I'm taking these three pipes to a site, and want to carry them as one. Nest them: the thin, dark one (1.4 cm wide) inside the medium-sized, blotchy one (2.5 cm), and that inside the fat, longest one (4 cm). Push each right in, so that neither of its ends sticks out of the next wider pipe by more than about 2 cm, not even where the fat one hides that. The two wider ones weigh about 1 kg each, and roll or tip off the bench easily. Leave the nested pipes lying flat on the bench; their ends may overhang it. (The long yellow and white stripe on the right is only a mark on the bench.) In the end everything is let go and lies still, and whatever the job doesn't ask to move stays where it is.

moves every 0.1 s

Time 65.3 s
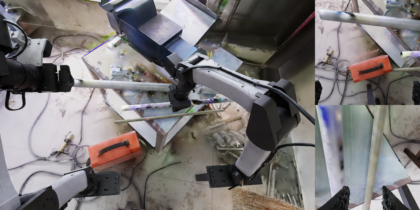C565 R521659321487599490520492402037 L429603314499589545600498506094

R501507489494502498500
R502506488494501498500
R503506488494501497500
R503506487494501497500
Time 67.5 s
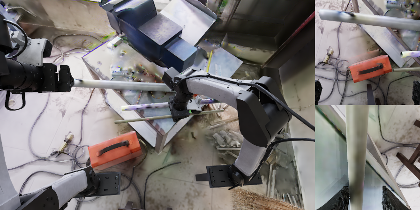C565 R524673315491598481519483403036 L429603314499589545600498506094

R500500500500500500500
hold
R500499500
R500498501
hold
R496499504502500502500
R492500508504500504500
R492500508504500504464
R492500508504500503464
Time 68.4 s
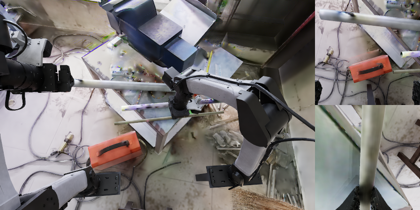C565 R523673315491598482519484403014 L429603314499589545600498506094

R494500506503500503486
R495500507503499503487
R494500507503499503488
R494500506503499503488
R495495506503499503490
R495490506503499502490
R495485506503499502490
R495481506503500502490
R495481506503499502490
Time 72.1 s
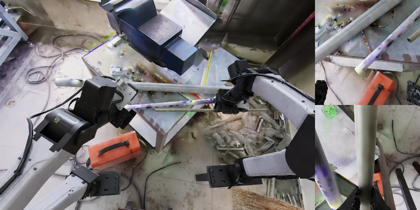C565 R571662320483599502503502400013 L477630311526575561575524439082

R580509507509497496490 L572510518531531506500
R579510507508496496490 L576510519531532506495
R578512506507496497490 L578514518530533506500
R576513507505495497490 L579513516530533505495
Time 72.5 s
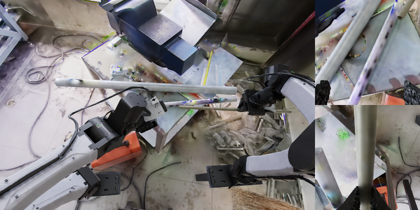C565 R598662321486598510498510400013 L499641313542566562546544423076

R576514512505494498490 L581510514530534504500
R577513515505494499490 L583507512530533503495
R577513515506495499490 L585507510529532502500
R577513513505496499490 L588504510528526500495
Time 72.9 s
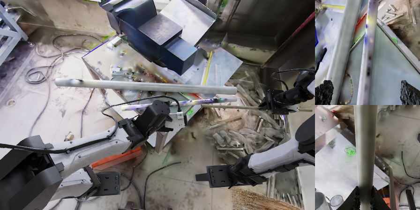C565 R623663325487598515498515401013 L521655315555560559514562423070

R575515511505496500490 L592496513528520497500
R571516509503496501490 L595487518529512493495
R567519505502497502490 L592485521528506492500
R559522501500497503490 L587490522527501493495
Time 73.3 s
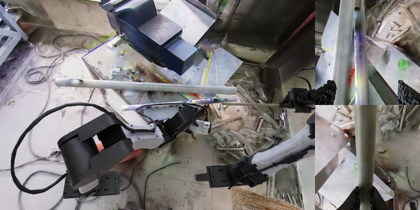C565 R649665329490597521498521402013 L550661318565548559501577436064

R554525499499497504490 L582494522526498494500
R547525497498497504490 L576498520522497495500
R543526497498497504490 L570502518519496496500
R532523495498498504490 L558505514514496496500
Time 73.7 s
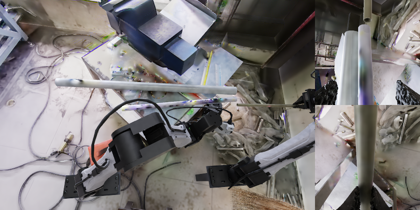C565 R666668330490597522500522402013 L576665323566535567502588452061

R523521495497498505490 L550508511510497497500
R512519494497499505490 L534509507506497498500
R506519495497499505490 L524507505504498499500
R501520494497500505490 L512506502
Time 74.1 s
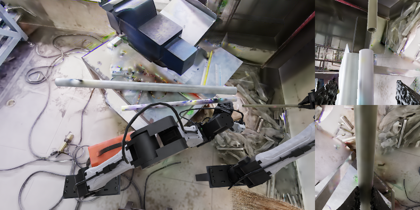C565 R671668330490597521501521402013 L587666326566528569506591458061

R500520495498500505490 L506506500
R501520495498501504490 L502508499
R502520495498501504490 L502509498
R502520496498501504490 L502509498
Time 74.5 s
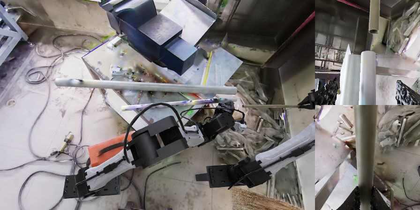C565 R671668330489597520502521402013 L588666327566528570506591459061

R502520496498501504490 L502508498
R501518496498501503490 L501505499
R500511497
R500503500
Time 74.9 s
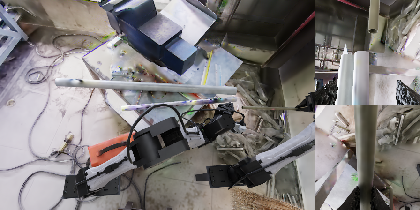C565 R671673328485597519500519402013 L588668326565529570504591459061

hold
hold
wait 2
L500501504
L501502509
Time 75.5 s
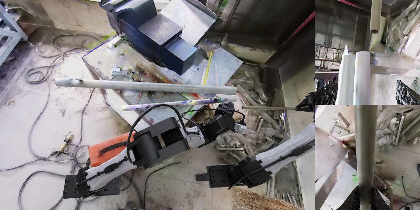C565 R671673329486597519500519402013 L588668326565528570505591459061

L502505517
L502509524
L501511530
L499513534
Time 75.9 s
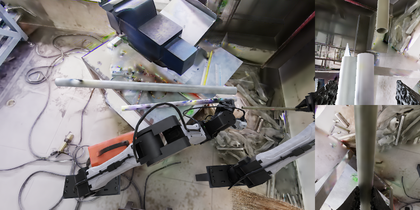C565 R671673328486597519500519402013 L590669332564527572506592460061

L500511528
L501509520498503501500
L502507509498504501500
L502504503498504500500
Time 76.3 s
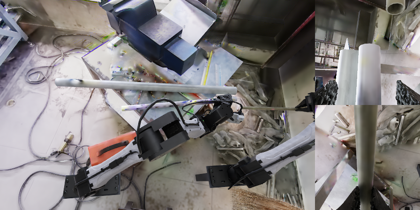C565 R671673328486597519500519402013 L590671338563527573506592460061

L502504501499504500500
L501503501499503500500
L501503501499503500500
L501503502499503500500
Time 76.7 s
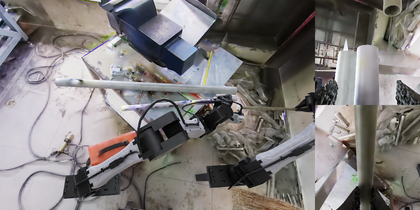C565 R671673328486597519500519402013 L590671338564528572505591460061

L500502502
L499502503
L499501502
hold
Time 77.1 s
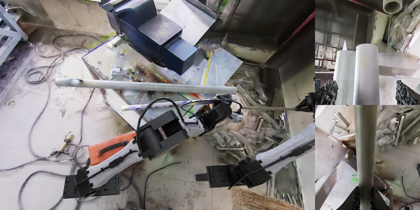C565 R671673328486597519500519402013 L590672339565528571505591459061

hold
hold
L500500499500500500460
L500500499500500500460
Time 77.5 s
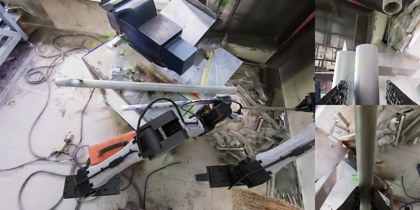C565 R671673328486597519500519402013 L590672339565528570505591459033

L500500499500500500460
L500500499500500500476
L500500500500500500477
L500500500500500500477
L500500497
L500499495
L501499490500502500490
L501499486500503500490
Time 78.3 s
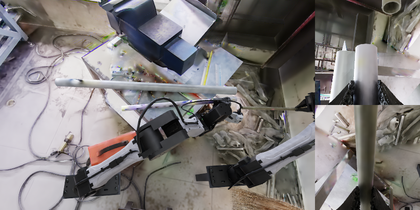C565 R671673328486597519500519402013 L590672339565528570505591459024

L499499482500504500490
L500499477499506500490
L500499473498506500490
L502499471497507500490
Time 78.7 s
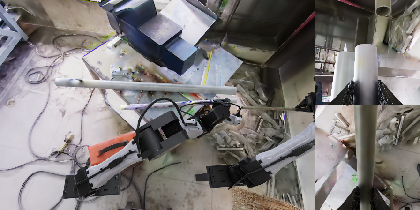C565 R671673328486597519500519402013 L589672336567527569503592461024

L502499472497506500490
L503498474497506500490
L503499478497505500490
L503499480496504500490
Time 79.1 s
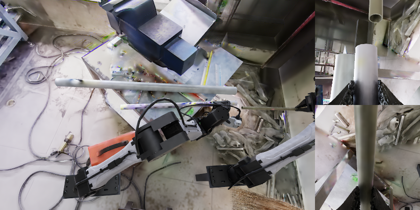C565 R671673328486597519500519402013 L589672334569526568502592462024

L503499482496504500490
L503499482496504500490
L503499482496504500490
L503499482496504500490
L504498484497503500490
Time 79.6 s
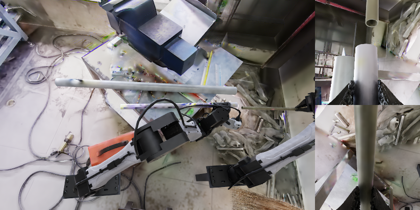C565 R671673328486597519500519402013 L589672332570527566501592460024

L503499489
L502499494
L501498497
hold
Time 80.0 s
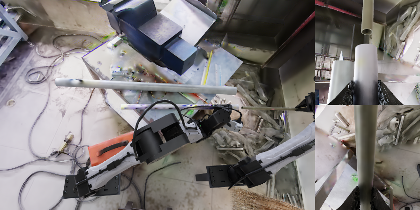C565 R671673328486597519500519402013 L590672329571528564501591459024

L500498501
hold
L500498501
L500499501
L499499502
L499499502
L499499502
L499499502
L500498502
L500498502
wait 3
R498500500
R496500501
R494500501
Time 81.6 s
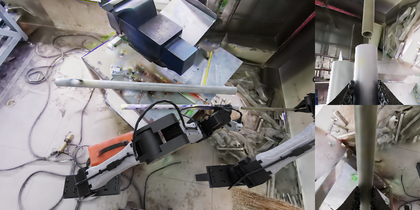C565 R670674328484597518500518402013 L590672329572529564501591458024

R495497502
R496495504
R496493505502500498490
R498494506502500498490
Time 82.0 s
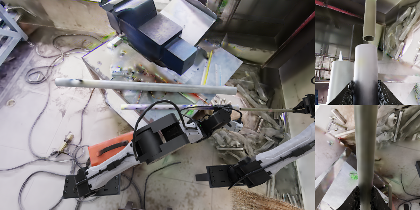C565 R668674327484597517500518402013 L590672329572529564501591458024

R499495506
R500496506
R500496506
R499497506
R499497506
R499497505
